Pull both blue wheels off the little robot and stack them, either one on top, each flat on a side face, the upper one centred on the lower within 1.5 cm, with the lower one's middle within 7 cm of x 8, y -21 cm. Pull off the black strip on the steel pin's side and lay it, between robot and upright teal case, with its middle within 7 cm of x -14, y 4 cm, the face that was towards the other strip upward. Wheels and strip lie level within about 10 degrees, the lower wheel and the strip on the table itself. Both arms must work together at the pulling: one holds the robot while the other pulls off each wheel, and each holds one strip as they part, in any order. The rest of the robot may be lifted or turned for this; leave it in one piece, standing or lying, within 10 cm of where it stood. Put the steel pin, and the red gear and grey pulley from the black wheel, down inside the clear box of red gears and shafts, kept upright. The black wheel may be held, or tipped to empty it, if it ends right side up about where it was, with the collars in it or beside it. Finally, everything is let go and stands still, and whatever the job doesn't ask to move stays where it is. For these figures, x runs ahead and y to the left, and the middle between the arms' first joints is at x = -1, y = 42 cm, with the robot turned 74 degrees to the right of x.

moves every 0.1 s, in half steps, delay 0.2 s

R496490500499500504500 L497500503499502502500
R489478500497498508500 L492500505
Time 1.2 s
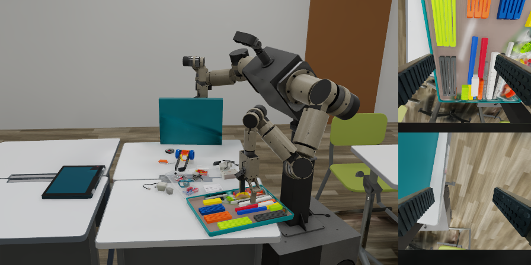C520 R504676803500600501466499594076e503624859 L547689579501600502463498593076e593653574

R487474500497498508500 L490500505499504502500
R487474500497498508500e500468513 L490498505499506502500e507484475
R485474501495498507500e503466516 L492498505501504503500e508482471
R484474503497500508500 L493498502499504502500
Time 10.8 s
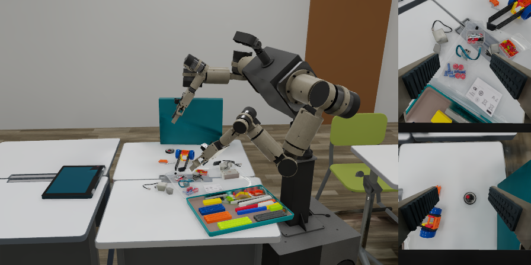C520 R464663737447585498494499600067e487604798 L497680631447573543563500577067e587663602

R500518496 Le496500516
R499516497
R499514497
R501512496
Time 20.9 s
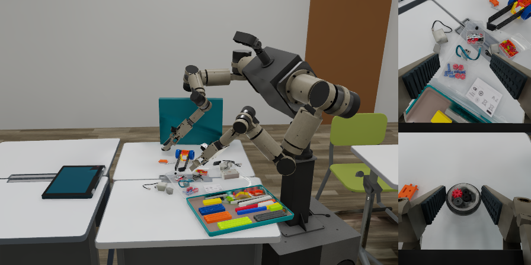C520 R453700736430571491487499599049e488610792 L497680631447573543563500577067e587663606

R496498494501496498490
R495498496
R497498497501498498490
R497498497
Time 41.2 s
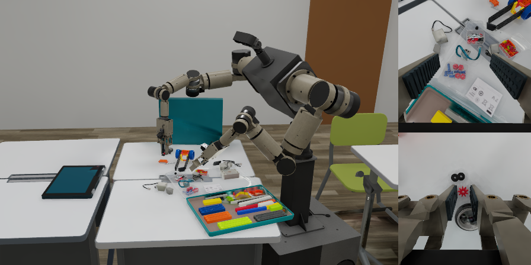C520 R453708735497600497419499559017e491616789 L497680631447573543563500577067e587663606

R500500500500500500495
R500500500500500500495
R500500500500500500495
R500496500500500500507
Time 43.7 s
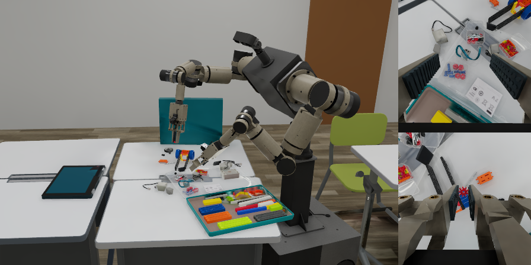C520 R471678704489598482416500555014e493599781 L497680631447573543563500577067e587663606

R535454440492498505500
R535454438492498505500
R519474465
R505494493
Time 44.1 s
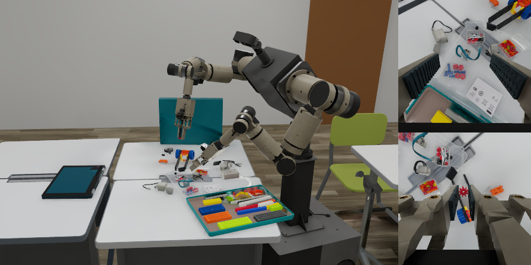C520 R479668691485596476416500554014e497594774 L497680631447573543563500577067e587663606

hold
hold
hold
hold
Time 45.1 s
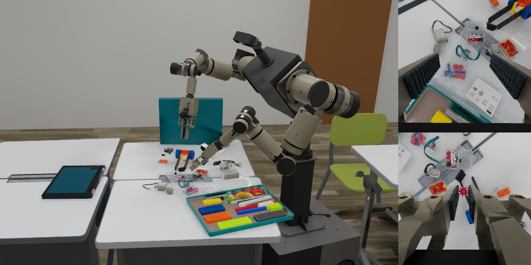C520 R483668688487596475415502553014e501584771 L497680631447573543563500577067e587663606

R469486503497502508500e545426482
R464492506499506508500
R471494504499506504500
R482496502e525462490
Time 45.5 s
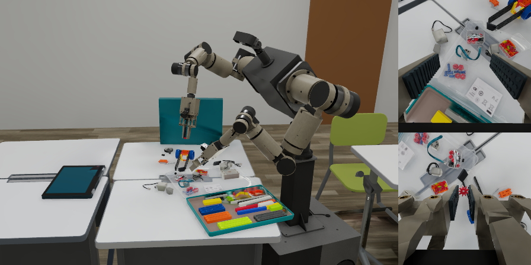C520 R483667688487596475414502552014e505575769 L497680631447573543563500577067e587663606

R489500502e523468489
R487500506
R496500500
hold
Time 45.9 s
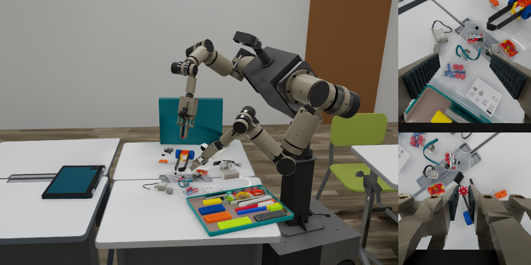C520 R481666688485596475415500552014e507572768 L497680631447573543563500577067e587663606

hold
hold
hold
hold
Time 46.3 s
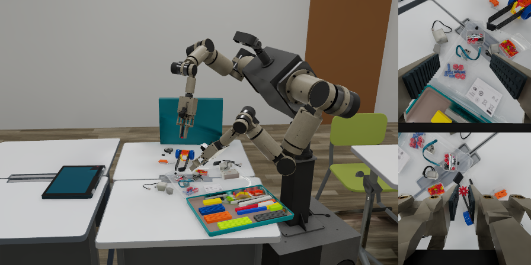C520 R480666688485596475415501553014e508571768 L497680631447573543563500577067e587663606

R498508493497498503500
R499518485494498504500
R502520484495500502500
R503518486495498502500
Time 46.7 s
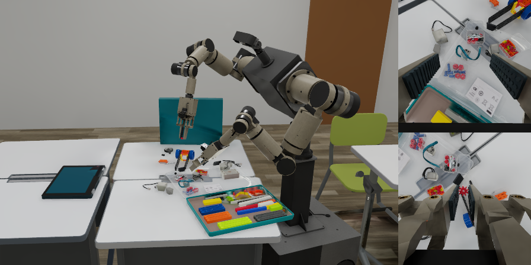C520 R480668687484595473415501552014e508571768 L497680631447573543563500577067e587663606

R503518486495498502500
R502520484494500504500
R502522484494498504500
R501518485495498502500
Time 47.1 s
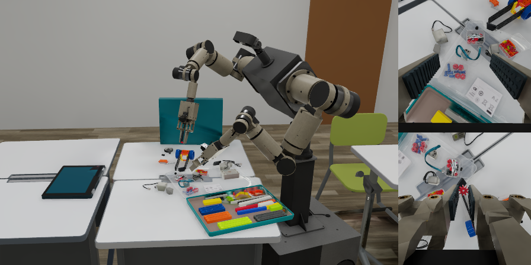C520 R480672683482593468414501551014e508573767 L497680631447573543563500577067e587663606

R501518485495498502500
R502522484495498502500
R502522484495500502500
R501518485495500502500
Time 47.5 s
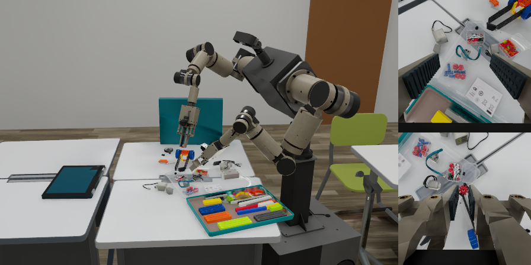C520 R481676680480591464413501550014e507575765 L497680631447573543563500577067e587663606

R501520485494498504500
R502522484494498504500
R502522484495498502500
R501518485495498502500e494520500
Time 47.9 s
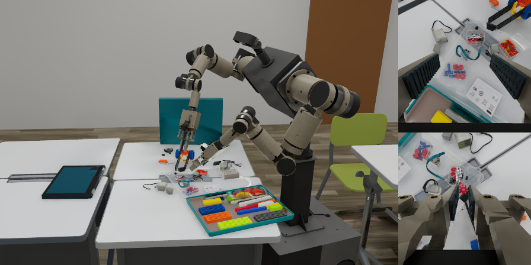C520 R481680676478589460413500549014e508578764 L497680631447573543563500577067e587663606

R501518485495500502500
R502520484493500502500
R502522484494498504500
R502518488495498502500
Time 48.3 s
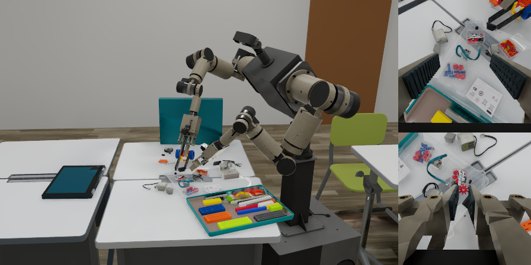C520 R481684672476586455412501548014e507582763 L497680631447573543563500577067e587663606

R500518487495498502500
R500520483494498504500
R502522484494500504500
R501520485495500502500
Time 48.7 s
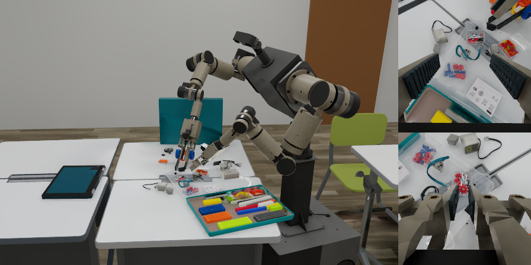C520 R481688669475584451411500546014e507586761 L497680631447573543563500577067e587663606

R501518485495498502500e497524497
R501520485495498502500
R502522482493498502500
R501518485495498502500
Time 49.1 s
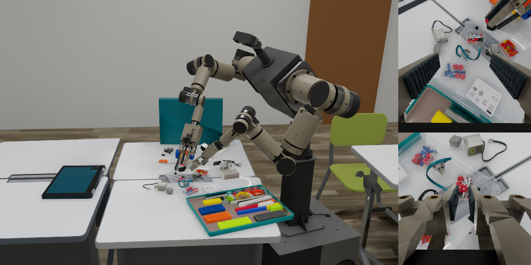C520 R481692665473581447411500545014e508590759 L497680631447573543563500577067e587663606

R500518487497500503500
R499522485494500504500
R500520487
R500516494
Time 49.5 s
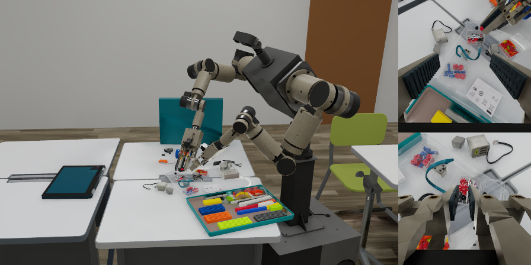C520 R481696662472578443410500544014e509595758 L497680631447573543563500577067e587663606

R500514494499498502500
R498512495
R498514495
R499508497501500498514
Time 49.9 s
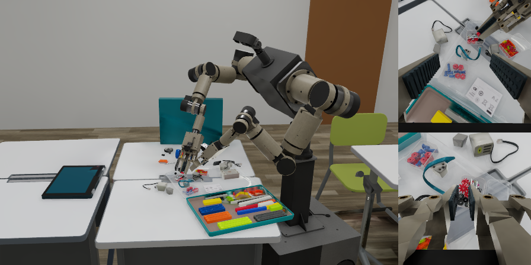C520 R481700660472576442410499543014e510599757 L497680631447573543563500577067e587663606

R500502500501500498510
R498500499498502499506
hold
hold
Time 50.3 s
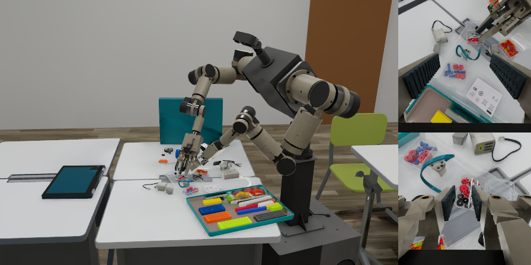C520 R481701659472577442410500543024e509602757 L497680631447573543563500577067e587663606

hold
R508484514
R514466526
R510458529
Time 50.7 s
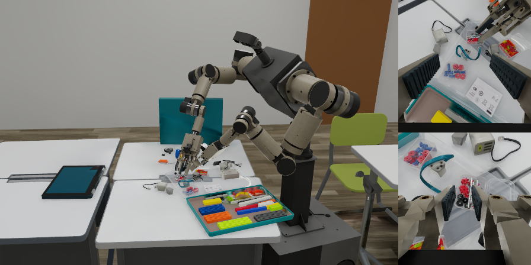C520 R482701660472577442410500544024e510600757 L497680631447573543563500577067e587663606

R512460532
R504476518
R499494504
hold
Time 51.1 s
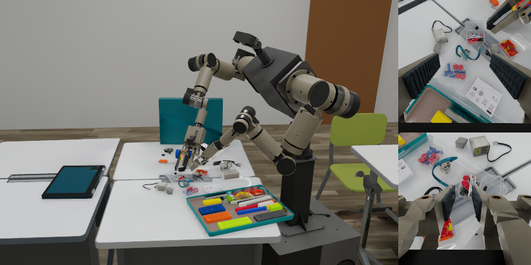C520 R484693666472576442410500544024e510587758 L497680631447573543563500577067e587663606

hold
R488478534509494499500
R476456566516488497500
R472446571514488497500
R473446573514490497500
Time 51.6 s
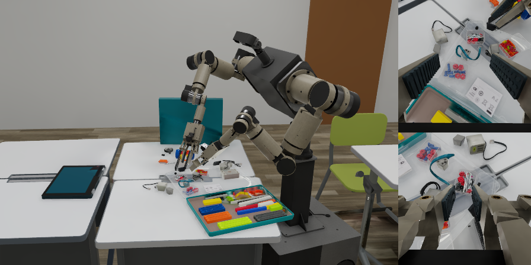C520 R483690671474580445408498540024e507584763 L497680631447573543563500577067e587663606

R471448573516490497500
R471448573516488497500
R474448571516488497500
R472450571516490497500
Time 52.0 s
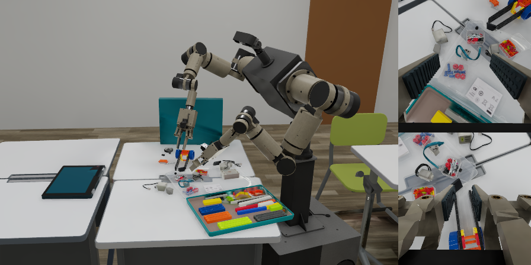C520 R477679688481587454405495531024e497577779 L497680631447573543563500577067e587663606

R480468548510492497500
R488488527505496498500
R491494524507496498500
R492494523506496500500
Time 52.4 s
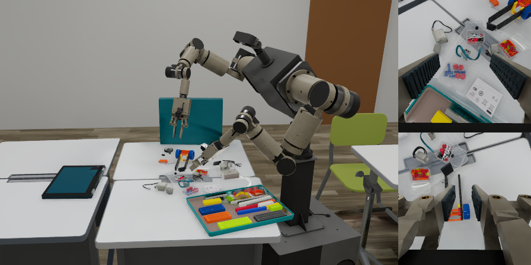C520 R472671701486591462403495523024e494573790 L497680631447573543563500577067e587663606

R491504520504496500500
R492512523507496498500
R492514523507496498500
R493512519504496500500
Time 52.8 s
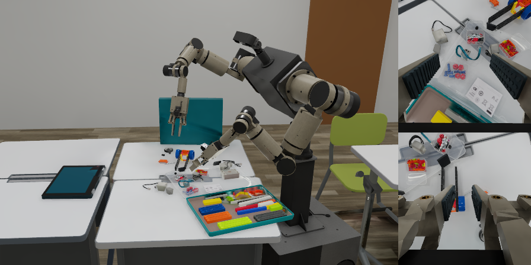C520 R470671706488593466402495520024e493574792 L497680631447573543563500577067e587663606

R494514517504496500500
R493520519507496498500
R493522519507496498500
R494520517507496498500
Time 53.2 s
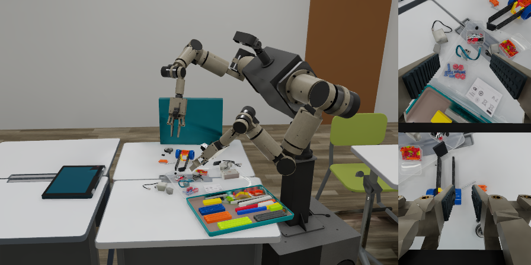C520 R469674710490595470401495516024e492575792 L497680631447573543563500577067e587663606

R494518517507496498500
R494520517504496500500
R494522517504496500500
R494520517507496498500
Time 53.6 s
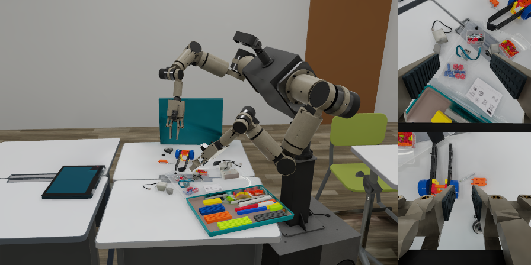C520 R468678714492596474401495513024e491578792 L497680631447573543563500577067e587663606

R494520517507496498500
R496520518504496500500
R495520519504496500500
R494520517507496498500
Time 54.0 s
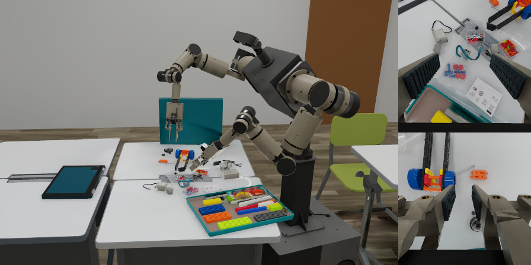C520 R466682718493597478401495509024e490581791 L497680631447573543563500577067e587663606

R494520517507496498500
R494520517506496500500
R494520517506496500500
R494520517504496500500
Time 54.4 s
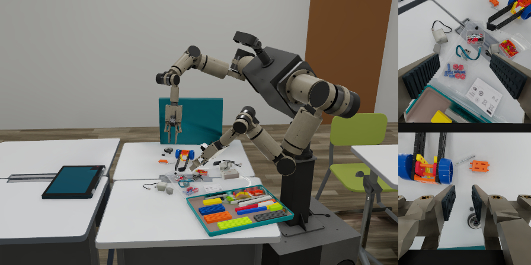C520 R465687721495598482400496506024e490584791 L497680631447573543563500577067e587663606

R494520517505496498500
R494520517507496498500
R494520517506496500500
R494518517504496500500
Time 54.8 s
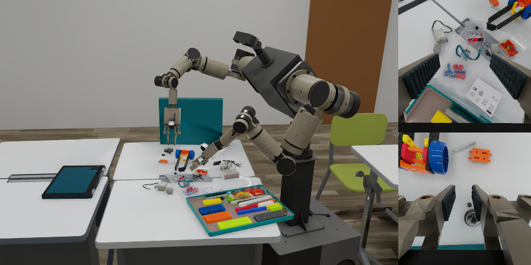C520 R464691725496599487400496502024e489587790 L497680631447573543563500577067e587663606

R497510509
R497510508503498499500
R496514511504498500500
R497514514504498500500
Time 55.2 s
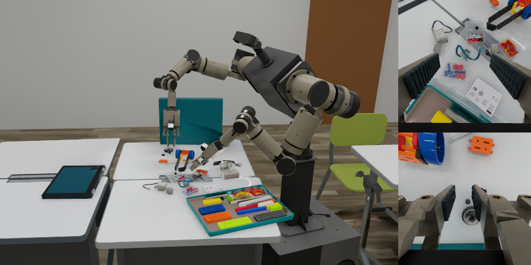C520 R463694728497599490400497500024e489589790 L497680631447573543563500577067e587663606

R496512511504496500500
R497512509
R497512509503498499500
R497508508
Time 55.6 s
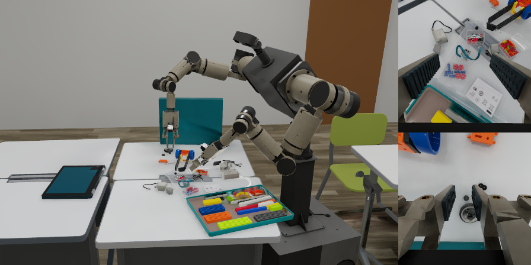C520 R462697731497600493400497497024e489591789 L497680631447573543563500577067e587663606

R498506506502500501500
R498508506504498501500
R498508506
R498506506
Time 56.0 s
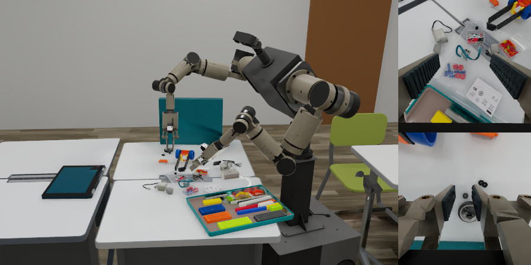C520 R461698732498600494400498496024e489592789 L497680631447573543563500577067e587663606

R498506506503500499500
R499506504
R499506504
R499504504500498500500
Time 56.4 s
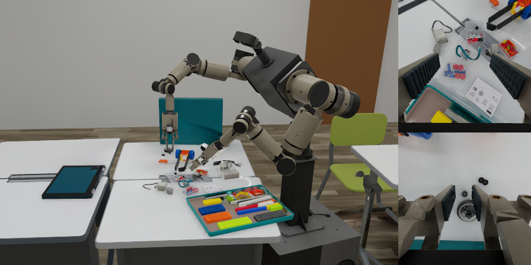C520 R461700733498600496400498495024e489593788 L497680631447573543563500577067e587663606

R499504504
R499504504503500499500
R499504504
R499504502
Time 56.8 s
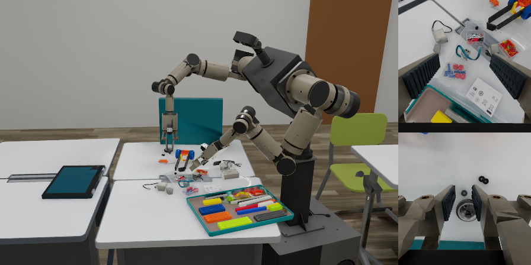C520 R460701734499600497400498495024e489594788 L497680631447573543563500577067e587663606

R499504502500498500500
R499504504
R499504504
R499504502502500501500
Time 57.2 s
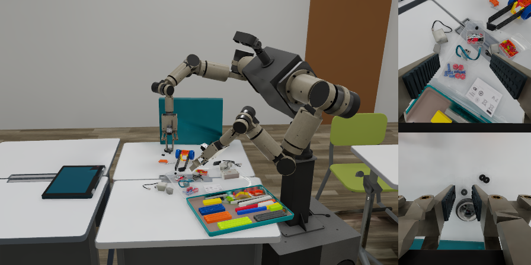C520 R460701735499600497400499494024e489595788 L497680631447573543563500577067e587663606

R499504504
R499504504
hold
hold
